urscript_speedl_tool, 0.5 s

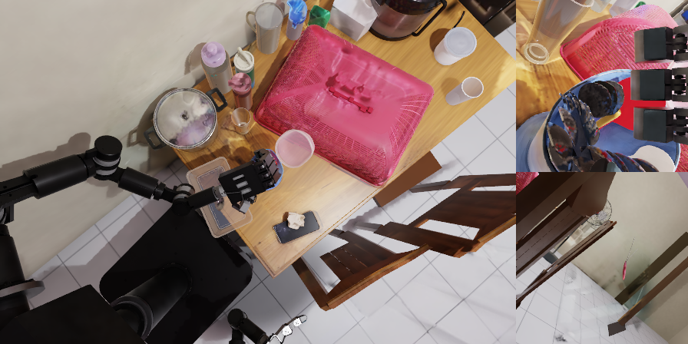R 182 1101 -402, 65 36 67, -71 -1 70, 114, tips -112 -40 144, -161 -174 131, -136 -195 131, -110 -215 123. L 12 1098 123, 8 90 43, 47 -41 78, 33, tips -111 68 129, -102 104 129, -78 123 129, -56 142 121. Camera 1286, 0 99 12, 100 0 0

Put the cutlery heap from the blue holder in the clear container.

speedl(in_tool([0.000, 0.000, 0.000, 0.00, 0.00, 0.00]), a=5) # right
rq_move(0) # right
set_thumb([0.000, 0.000, 0.000]) # right
set_index([0.000, 0.000, 0.000]) # right
set_middle([0.000, 0.000, 0.000]) # right
set_ring([0.000, 0.000, 0.000]) # right
speedl(in_tool([-0.012, 0.002, 0.028, 0.33, 0.03, 0.02]), a=5) # left
rq_move(183) # left
set_thumb([0.004, 0.000, 0.000]) # left
set_index([0.000, 0.000, 0.000]) # left
set_middle([0.000, 0.000, 0.000]) # left
set_ring([0.000, 0.000, 0.000]) # left
